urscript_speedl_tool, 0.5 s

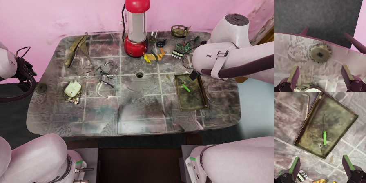R 301 698 407, 0 100 0, -78 0 -62, 91. L -571 775 409, 0 100 0, -15 0 99, 90. Camera 849, -1 91 42, 100 1 0

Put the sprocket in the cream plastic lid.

speedl(in_tool([0.000, 0.000, 0.000, 0.00, 0.00, 0.00]), a=5) # right
rq_move(0) # right
speedl(in_tool([-0.003, 0.000, 0.055, 0.00, 0.00, 0.00]), a=5) # left
rq_move(0) # left
